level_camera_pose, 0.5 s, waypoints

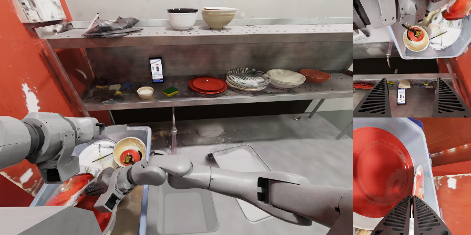R -341 563 247, -84 54 4, -53 -83 20, 5. L -236 323 345, 3 62 78, -100 3 1, 119. Base. Head 0 39. Camera 852, 0 63 78, 100 0 0
R415641312416554504447417520005 L441581336503562578400503501119 B500500500 E500500

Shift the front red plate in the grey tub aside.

R416638312410543510458410511000 L441581336503562578400503501120
